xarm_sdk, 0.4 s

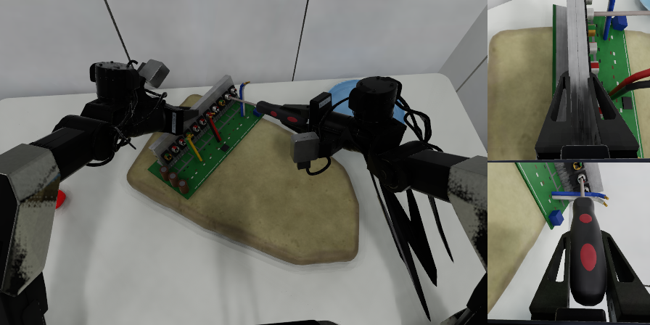R 434 -105 144, 62 70 -35, 46 4 89, 26. L 484 84 106, 49 -70 -52, -63 -70 34, 16. Camera 62 6 646, 48 -4 -88, -7 -100 0
right.set_servo_cartesian([433.8, -105.5, 144.0, 111.7, -17.6, 132.0])
right.set_gripper_position(232)
left.set_servo_cartesian([483.9, 84.1, 106.4, 147.0, -51.5, -15.0])
left.set_gripper_position(143)

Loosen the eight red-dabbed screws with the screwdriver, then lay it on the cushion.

right.set_servo_cartesian([412.1, -113.7, 153.5, 113.2, -28.1, 127.1])
right.set_gripper_position(0)
left.set_servo_cartesian([480.2, 82.0, 103.4, 146.6, -50.0, -15.6])
left.set_gripper_position(0)
